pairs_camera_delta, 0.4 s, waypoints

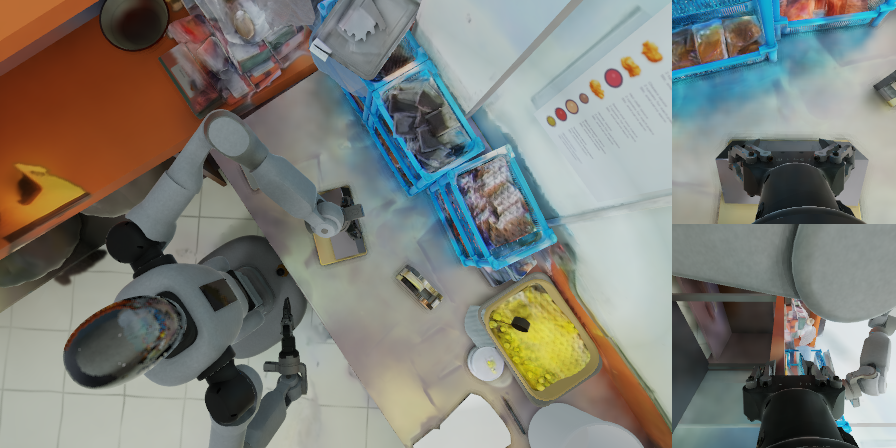R -174 271 1437, -5 -100 7, -1 -7 -100, 46. L 76 -22 1411, 36 -3 93, 26 96 -7, 102. Camera 1460, 0 -8 -100

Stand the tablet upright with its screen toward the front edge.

R: position x=+0 y=+0 z=+0 rotation rx=+0.0 ry=+0.0 rz=+0.1 grip=-1 | L: position x=-61 y=+17 z=+3 rotation rx=+0.3 ry=+0.3 rz=-3.6
